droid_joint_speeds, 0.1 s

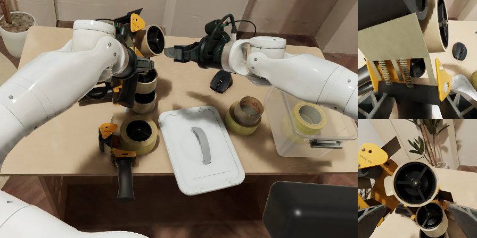R joints 4 -68 -18 -72 120 14 2, 606 114 271, 48 75 -45, 66 -65 -37, 85. L joints 16 -27 -16 -97 -118 42 30, 556 217 228, 58 -31 -75, -18 -95 25, 42. Camera -33 203 853, 57 -14 -81, 0 -99 17

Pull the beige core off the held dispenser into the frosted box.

[-0.16, -0.54, 0.00, 0.70, 0.05, 0.18, 0.16, 0.00, 0.00, 0.00, 0.00, 0.00, 0.00, 0.01, 0.00, 1.00]
